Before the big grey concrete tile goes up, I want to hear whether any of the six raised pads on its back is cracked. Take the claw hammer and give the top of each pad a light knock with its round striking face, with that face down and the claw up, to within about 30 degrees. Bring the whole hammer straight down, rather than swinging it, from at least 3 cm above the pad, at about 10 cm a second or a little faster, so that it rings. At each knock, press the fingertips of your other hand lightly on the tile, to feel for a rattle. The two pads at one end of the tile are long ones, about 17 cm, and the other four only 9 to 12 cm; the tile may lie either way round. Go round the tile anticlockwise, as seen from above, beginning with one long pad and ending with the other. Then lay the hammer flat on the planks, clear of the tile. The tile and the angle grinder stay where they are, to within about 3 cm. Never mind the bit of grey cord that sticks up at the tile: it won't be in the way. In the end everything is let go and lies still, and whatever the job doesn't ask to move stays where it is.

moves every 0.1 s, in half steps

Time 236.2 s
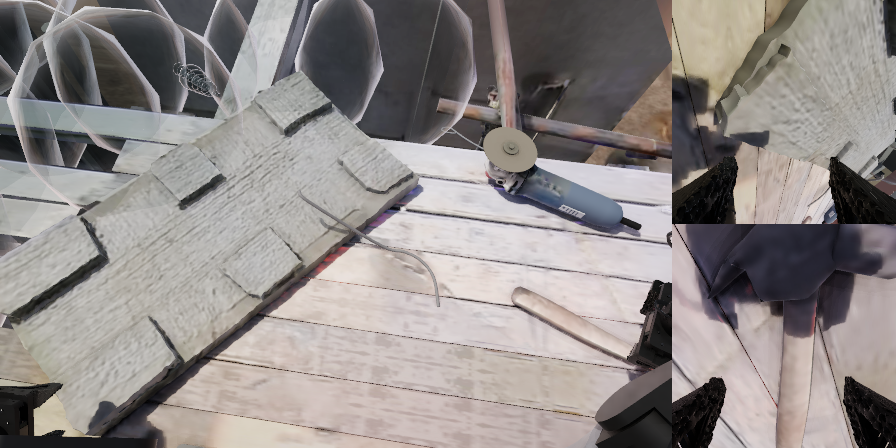C564 R622688288500600501450501414085 L405672261519585549499450587065

R497500490 L513498502500500493500
R495498491 L509498499
R494498494 L504498500
R495498496
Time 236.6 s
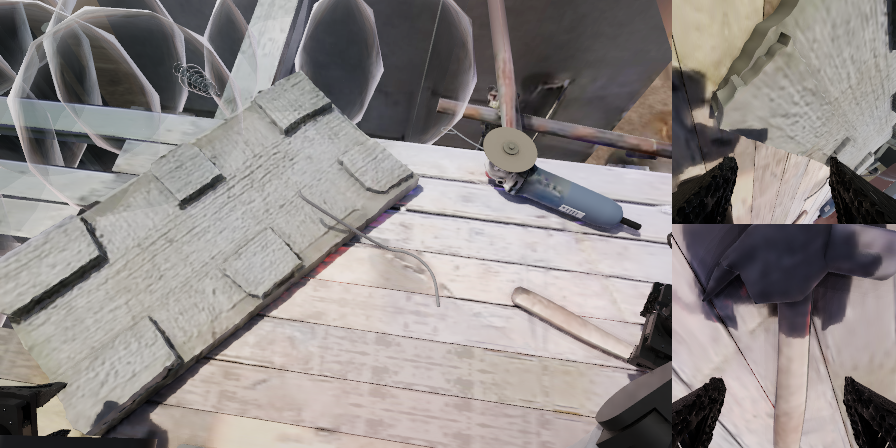C564 R622688287499600500449499414085 L407672262522584549497450587065

R496498498
hold
hold
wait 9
R503516498
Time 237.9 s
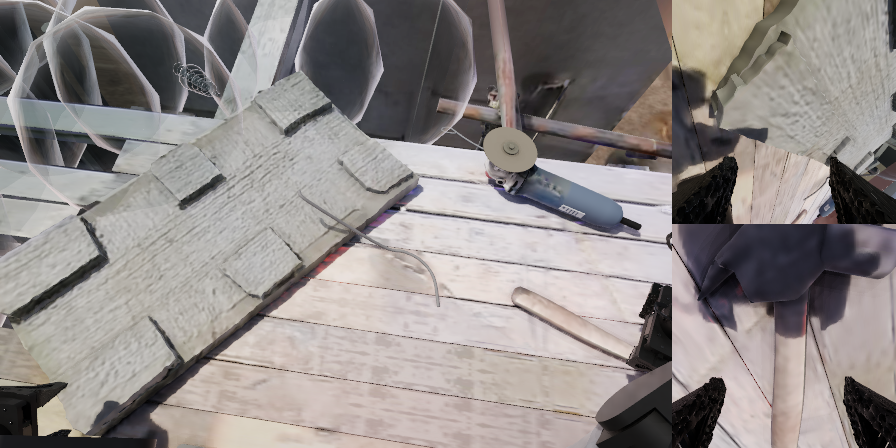C564 R622688287498600499449498414085 L407672262522584549497450587065

R506536494
R511548491
R521554496504502495500
R525550503506500494492
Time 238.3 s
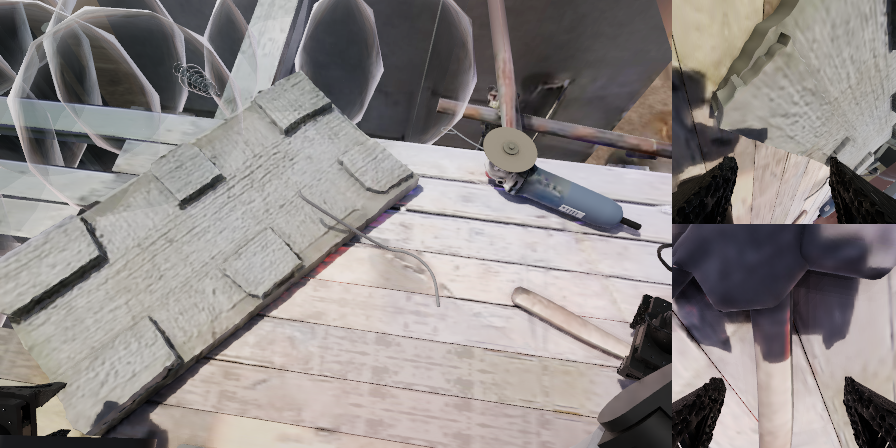C564 R620694284496600497448496415083 L407672262521584549497450587065

R522550510506498494492
R519546512504498495483
R517538513504498495487
R517530513504498495482
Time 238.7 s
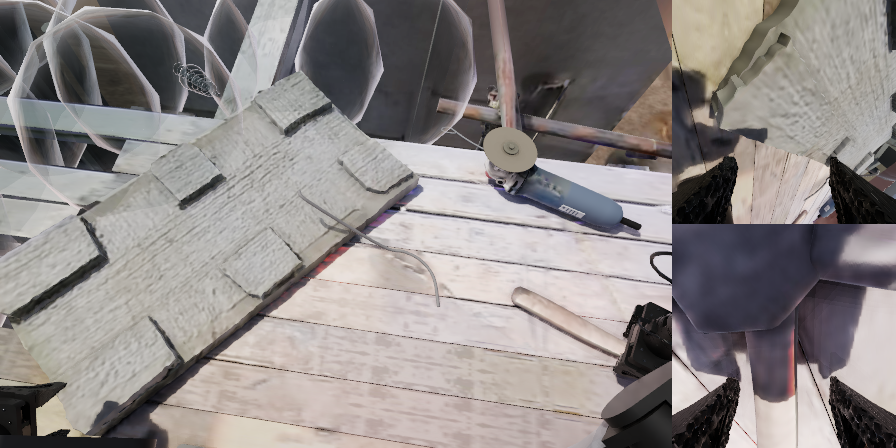C564 R621699284497600498447496415062 L407671262521584549497450587065

R516526511504498495488
R513520511504496495460
R512516509502496496460
R510516505502498499464
